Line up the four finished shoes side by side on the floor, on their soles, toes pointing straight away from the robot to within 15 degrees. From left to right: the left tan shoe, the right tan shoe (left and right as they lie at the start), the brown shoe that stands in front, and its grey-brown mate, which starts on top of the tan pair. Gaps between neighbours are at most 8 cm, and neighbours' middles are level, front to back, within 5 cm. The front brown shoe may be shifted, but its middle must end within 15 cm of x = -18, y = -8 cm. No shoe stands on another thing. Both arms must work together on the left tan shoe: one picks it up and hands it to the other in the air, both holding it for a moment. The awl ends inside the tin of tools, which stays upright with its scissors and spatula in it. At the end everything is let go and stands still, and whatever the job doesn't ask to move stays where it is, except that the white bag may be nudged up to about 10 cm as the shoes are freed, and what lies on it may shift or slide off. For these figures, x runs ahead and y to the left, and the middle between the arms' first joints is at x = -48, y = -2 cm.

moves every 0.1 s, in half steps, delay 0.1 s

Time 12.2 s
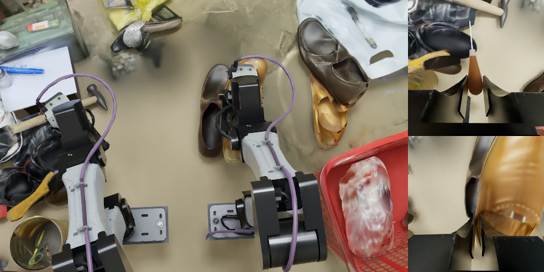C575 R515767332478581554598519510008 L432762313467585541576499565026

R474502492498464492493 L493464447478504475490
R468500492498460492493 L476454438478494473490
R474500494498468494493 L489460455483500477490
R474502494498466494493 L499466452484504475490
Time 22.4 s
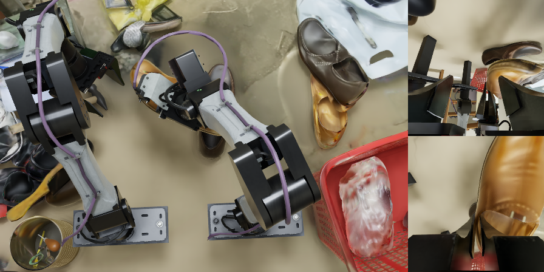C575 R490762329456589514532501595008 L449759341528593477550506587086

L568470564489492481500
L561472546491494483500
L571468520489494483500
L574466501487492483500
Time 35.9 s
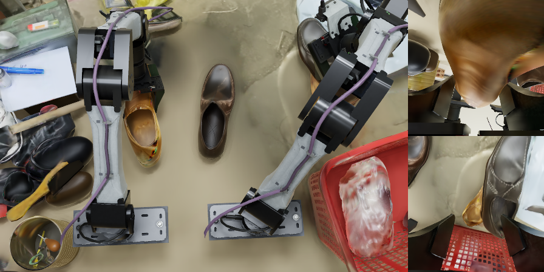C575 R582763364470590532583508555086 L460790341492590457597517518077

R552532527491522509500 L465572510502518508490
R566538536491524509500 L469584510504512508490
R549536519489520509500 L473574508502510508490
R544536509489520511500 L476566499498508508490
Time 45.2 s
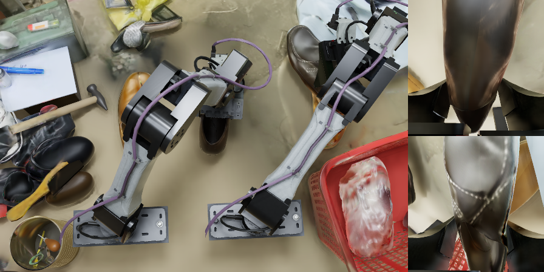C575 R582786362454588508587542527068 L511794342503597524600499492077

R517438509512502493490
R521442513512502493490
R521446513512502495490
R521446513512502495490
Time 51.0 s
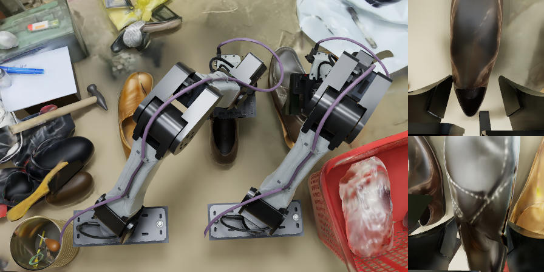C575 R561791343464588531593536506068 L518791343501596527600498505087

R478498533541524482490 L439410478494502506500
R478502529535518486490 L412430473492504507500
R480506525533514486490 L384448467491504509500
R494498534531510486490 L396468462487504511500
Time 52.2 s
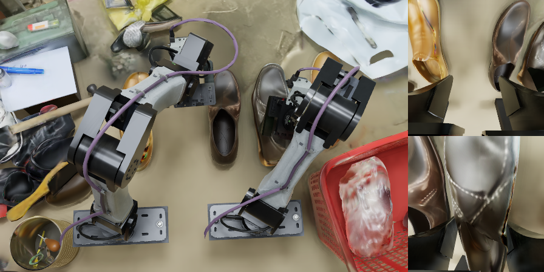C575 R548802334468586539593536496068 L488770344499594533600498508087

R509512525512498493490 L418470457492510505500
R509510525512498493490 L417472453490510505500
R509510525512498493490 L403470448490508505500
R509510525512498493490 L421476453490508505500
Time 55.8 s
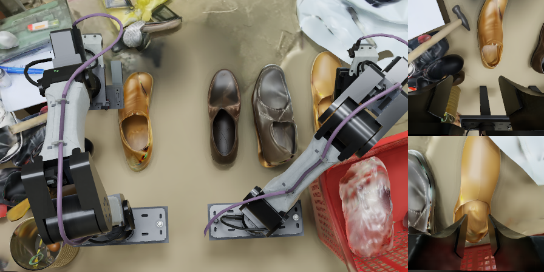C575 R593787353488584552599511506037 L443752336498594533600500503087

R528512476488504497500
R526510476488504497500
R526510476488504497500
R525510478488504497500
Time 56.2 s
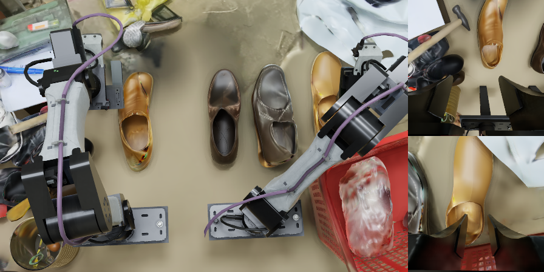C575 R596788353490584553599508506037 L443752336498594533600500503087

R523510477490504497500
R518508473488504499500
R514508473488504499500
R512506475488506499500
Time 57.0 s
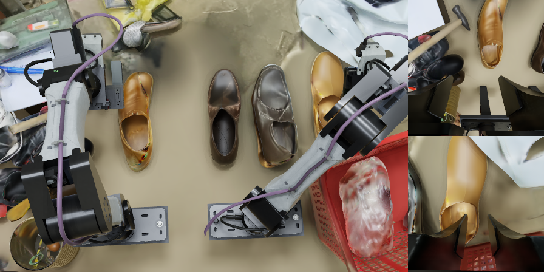C575 R599789352492585551600507505037 L443752336498594533600500503087

R503504484492502502500
R498502492
hold
hold
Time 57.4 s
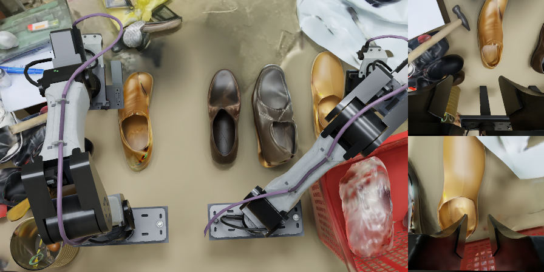C575 R599789350492587548600508504037 L443752336498594533600500503087

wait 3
R504520498504502496500
R508538496508502495500
R502560492506504496500
R498570494
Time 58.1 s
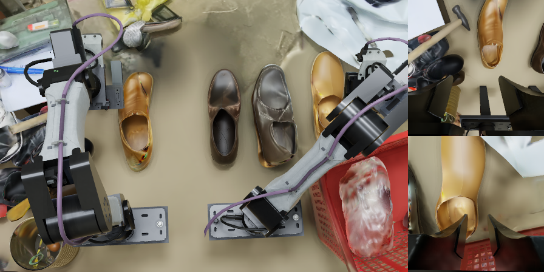C575 R599796348492587548600508502037 L443752336498594533600500503087

R492564498504500500500
R490552499502500500500
R496530504
R500512508506500496500
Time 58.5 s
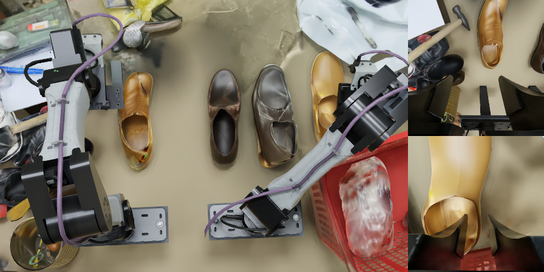C575 R597804346490588546599511502037 L443752336498594533600500503087

R503502510506500496500
R503500510506500496500
R500500508506500498463
R500500508506500498463
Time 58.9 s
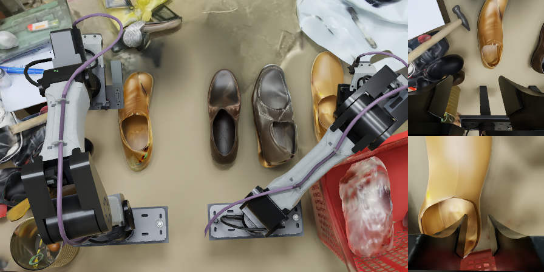C575 R598804347491588547600509502014 L443752336498594533600500503087

R498502506504500498482
R498502504504500498492
R498500504504500500493
R498500504504500500493
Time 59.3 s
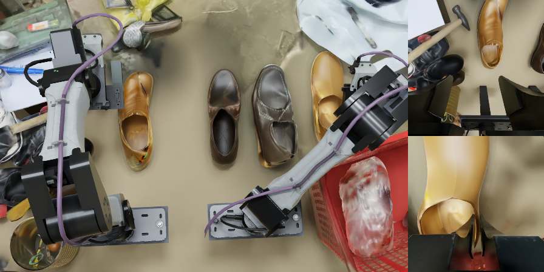C575 R598804347491588547600509501008 L443752336498594533600500503087

R488492497502494500493
R476486493502488500493
R465476486502482500493
R455468477502476500493
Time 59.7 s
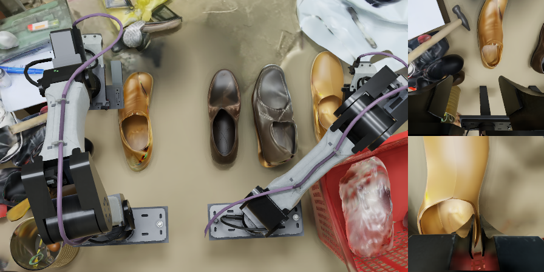C575 R597803347492587548600508503008 L443752336498594533600500503087

R457442477500480502493
R467414488502484502493
R470388498504490502493
R474370506506492500493
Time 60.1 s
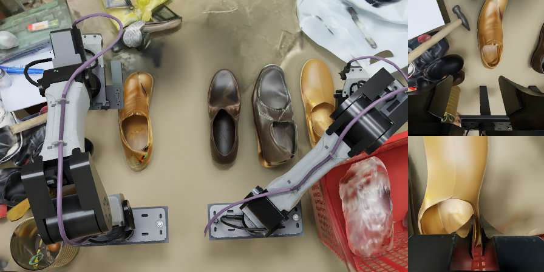C575 R592796341488588545599509509008 L443752336498594533600500503087

R466364506508494500493
R458368501506496502493
R452388497504496506493
R454406495502496508493
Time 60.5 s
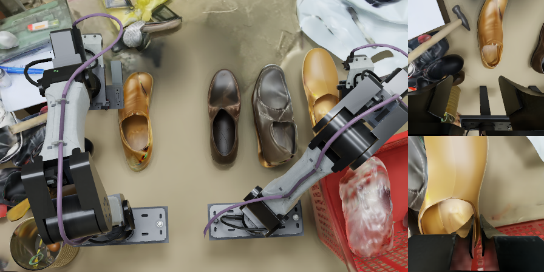C575 R589780342490587548599505512008 L443752336498594533600500503087

R462434498500498508493
R470454498500500508493
R476466503502500506493
R484466505
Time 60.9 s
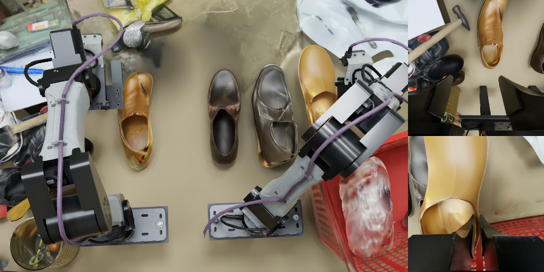C575 R587777341488588546599508512008 L443752336498594533600500503087

R486466507
R488466507
R489470509
R492480507
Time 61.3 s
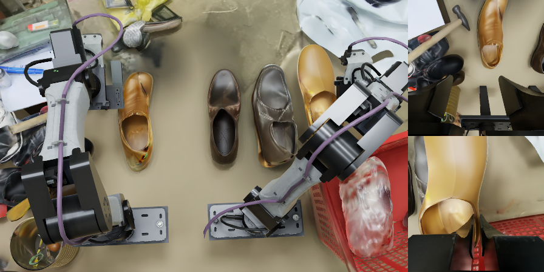C575 R586773341488588547599507512008 L443752336498594533600500503087

R494490506
R494498504
R496498504
R498498504
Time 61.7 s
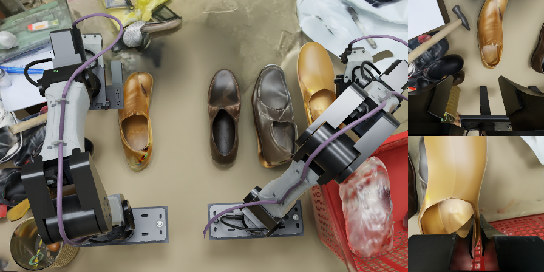C575 R585773341487587547599508512008 L443752336498594533600500503087

R500498504
hold
hold
hold
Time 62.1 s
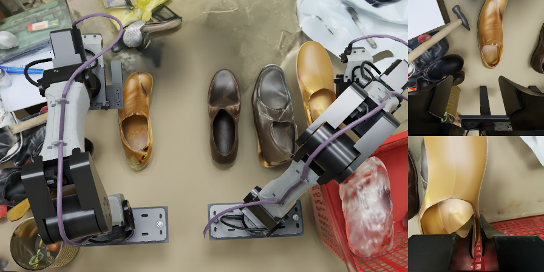C575 R584773341486587547599509512008 L443752336498594533600500503087

R476502501
R448506499
R422506495
R422504501
R434502506502506492493
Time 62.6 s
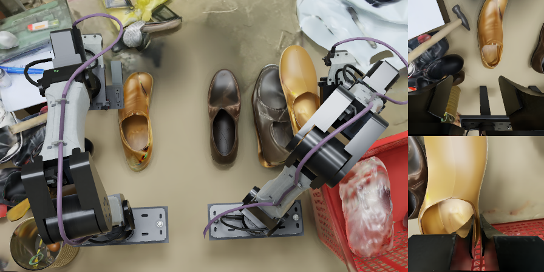C575 R570774339481587545598514515008 L443752336499594533600500503087

R469500512505510488493
R473502512503510488493
R467502510503512488493
R449502507503510488493
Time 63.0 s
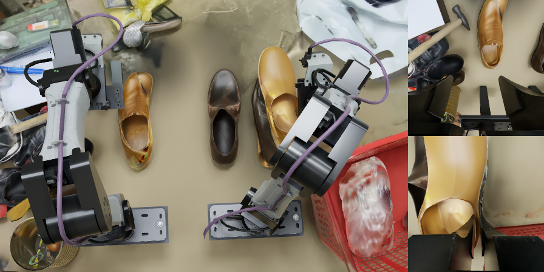C575 R559773339481587545598514515008 L443752336499594533600500503087

R465502508503510488493
R467500510503512488493
R467500514505512486493
R449500513505512486493
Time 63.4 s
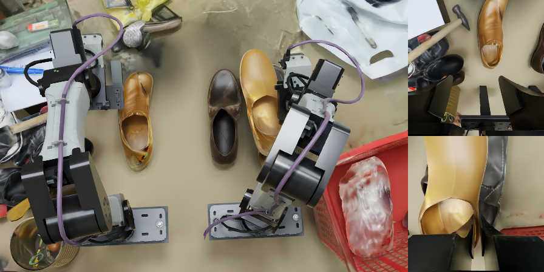C575 R545774337481588543598513516008 L443752336499594533600500503087

R467500514505512488493
R471500516507514488493
R467500520507516488493
R449500519509512487493
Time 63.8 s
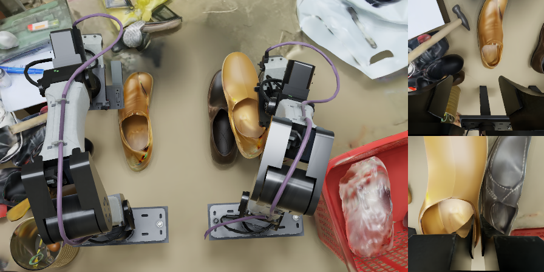C575 R534774335481589542598513517008 L443752336499594533600500503087

R467498522509512489493
R468496526511520489493
R464496532513526489493
R448494533513528489493
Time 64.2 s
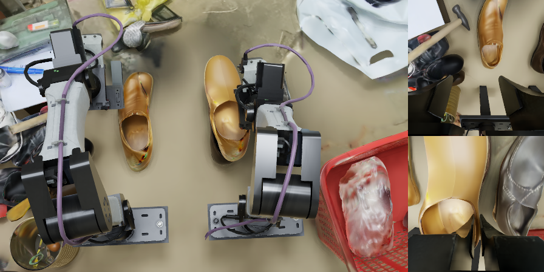C575 R523774334482590540598513516008 L443752336499594533600500503087

R441496540517528491493
R445498551522530493493
R444500561526530494493
R462502558524528495493
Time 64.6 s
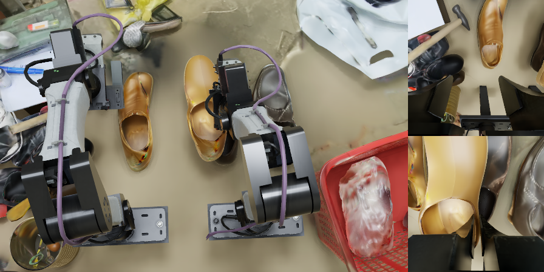C575 R511774335482589543598513513008 L443752336499594533600500503087

R464518562526524498493
R462526572530522500493
R447536577534518502493
R457526574534516502493
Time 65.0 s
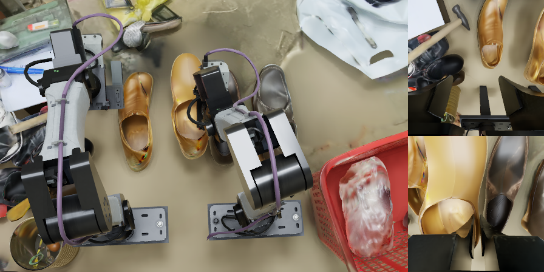C575 R502780336483588545599514510008 L443752336499594533600500503087

R466532566530512500493
R472542556526510498493
R471560546522506495493
R481544545520506495493
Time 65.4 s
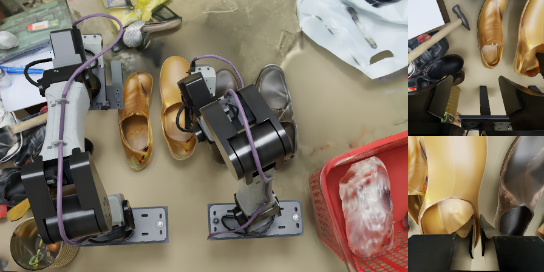C575 R496789336482587545598515511008 L443752336499594533600500503087

R493542546520506495493
R501546546518506493493
R503538546518506493493
R512542531513506489493
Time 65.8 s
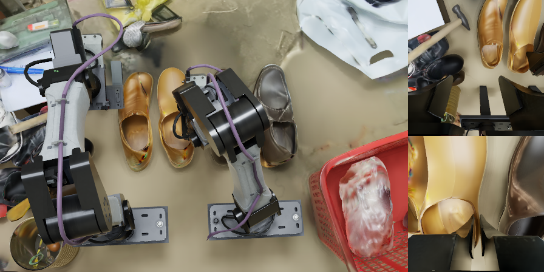C575 R495799333483590541598513512008 L443752336499594533600500503087

R519540521509506489493
R514532527511506489493
R514520531513506491493
R512512533515506491493
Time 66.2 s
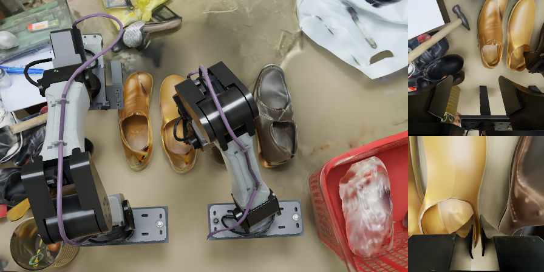C575 R496802332484590540599512512008 L443752336499594533600500503087

R512510533515506491493
R512510533515506491519
R512510533515506491519
R512506531515504491515
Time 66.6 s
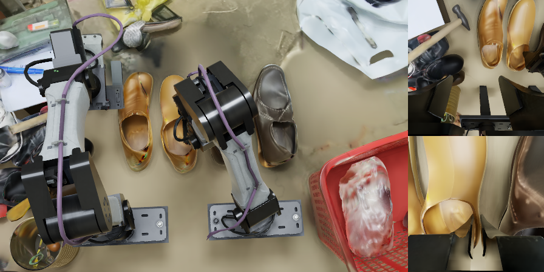C575 R496803334484590542599512512025 L443752336499594533600500503087

R515504519511504491500
R518504505504504492500
R514506497500502494500
R510504493
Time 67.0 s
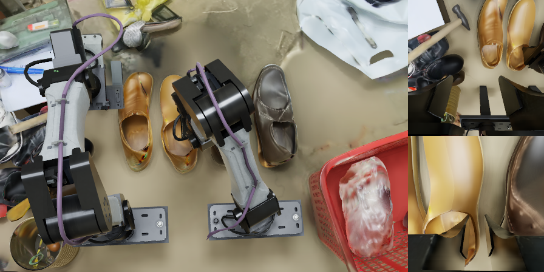C575 R496803337486587546599510510026 L443752336499594533600500503087

R512478495
R514452495
R518416495
R518390495
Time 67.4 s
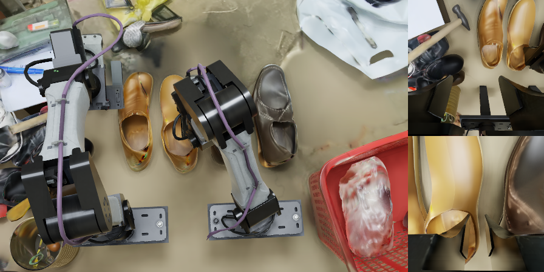C575 R496794339486586550599509511026 L443752336499594533600500503087

R525376482492500496540
R539378460486500493540
R545386449480500493540
R543394449480498493523
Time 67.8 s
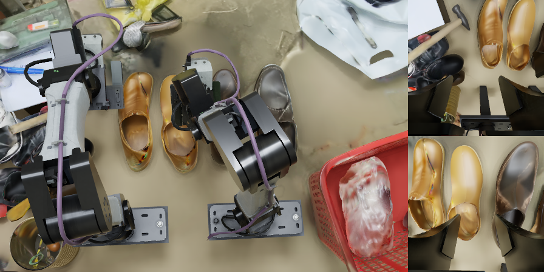C575 R499773340486583553599509511077 L443752336499594533600500503087

R533436454480498493515
R521474457478496495500
R514500461480498497500
R508500470484498499500
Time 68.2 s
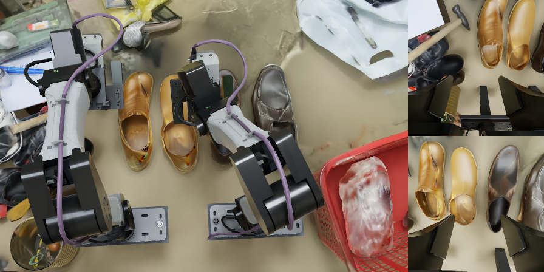C575 R502768337489586550599506511086 L443752336499594533600500503087

R501496482490498503500
R499492486492498504500
R496492492494498506500
R494490496
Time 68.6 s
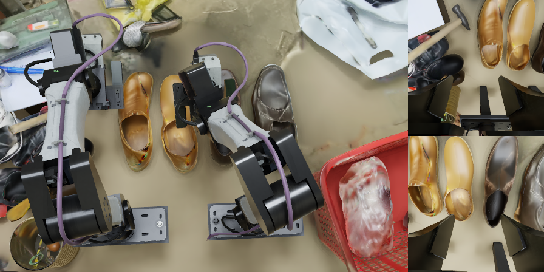C575 R503768335491588546599505510086 L443752336499594533600500503087

R494492500
R494494500
R496496500
hold
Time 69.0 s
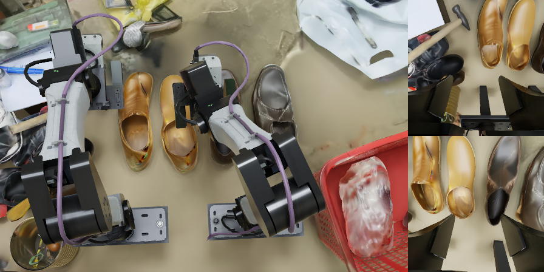C575 R502767334488588545599507511086 L443752336499594533600500503087

hold
hold
hold
hold
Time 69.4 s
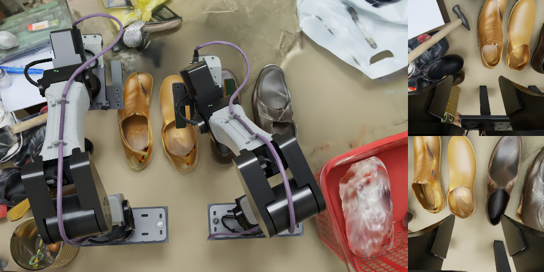C575 R502767334488588545599508511086 L443752336499594533600500503087

hold
hold
hold
hold
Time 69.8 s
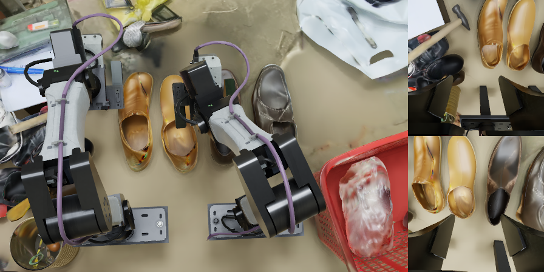C575 R502767334488588545599508511086 L443752336499594533600500503087

hold
hold
hold
hold
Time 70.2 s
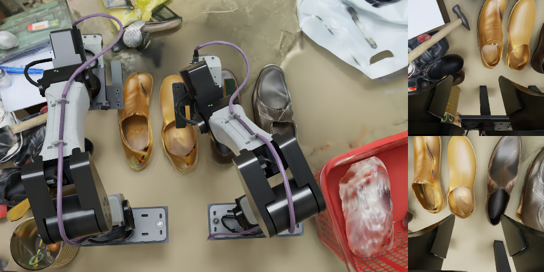C575 R502767334488588545599508511086 L443752336499594533600500503087

hold
hold
hold
hold
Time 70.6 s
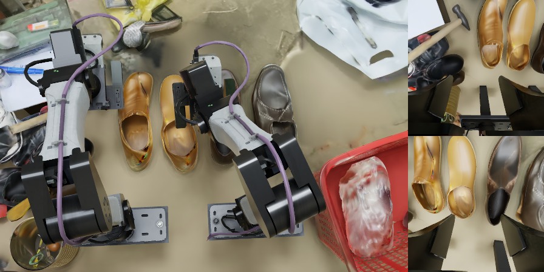C575 R502767334488588545599508511086 L443752336499594533600500503087

done
